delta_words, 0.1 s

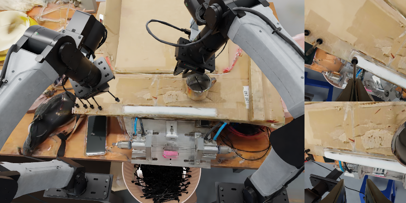R 58 484 363, -40 91 7, 91 41 -11, 23. L -156 501 329, 14 96 26, 87 -24 44, 3. Camera 778, -4 87 49, 100 4 0

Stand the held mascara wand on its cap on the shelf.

R right 28 down 5 near 6 tipaway 8 ccw 9 tipright 9 open 1 L left 12 down 19 away 7 tipnear 5 tipleft 9 close 3
